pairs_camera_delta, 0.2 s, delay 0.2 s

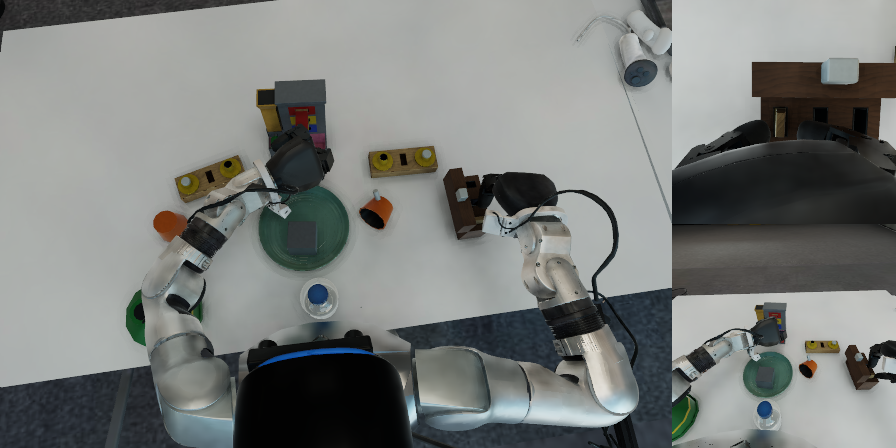R 267 -19 664, -26 32 91, -15 -95 29, 20, tips -22 68 121, -22 102 122, -53 48 55. L -61 -137 704, -4 -44 90, 100 -5 1, 9, tips 22 73 119, 26 99 116, 58 47 55. Camera 725, 0 -29 -96

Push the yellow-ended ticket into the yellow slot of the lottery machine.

R: position x=+0 y=+0 z=+0 rotation rx=+0.0 ry=+0.1 rz=+0.1 grip=-3 thumb thumb_x=+0 thumb_y=+0 thumb_z=+0 index index_x=+0 index_y=+0 index_z=+0 middle middle_x=+0 middle_y=+0 middle_z=+0 | L: position x=-1 y=-8 z=+0 rotation rx=+0.2 ry=+0.1 rz=+0.0 grip=-4 index index_x=+0 index_y=+0 index_z=+0 middle middle_x=+0 middle_y=+0 middle_z=+0
